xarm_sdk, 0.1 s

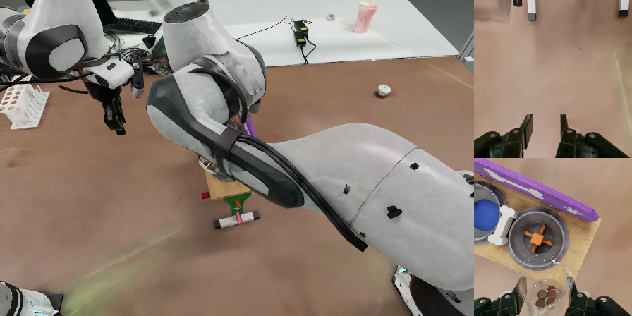R 249 4 297, 5 -9 -99, -84 -55 1, 51. L 390 252 282, 1 2 -100, -99 -13 -1, 36. Camera -202 3 857, 62 -6 -79, -10 -99 0
right.set_servo_cartesian([249.4, 4.1, 296.7, 179.5, -5.7, -56.9])
right.set_gripper_position(498)
left.set_servo_cartesian([390.1, 252.2, 282.2, -179.4, 0.9, -82.2])
left.set_gripper_position(351)

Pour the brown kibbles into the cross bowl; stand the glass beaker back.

right.set_servo_cartesian([249.2, 8.8, 282.7, 179.6, -5.4, -58.3])
right.set_gripper_position(107)
left.set_servo_cartesian([390.0, 252.2, 282.2, -179.4, 0.9, -82.3])
left.set_gripper_position(347)
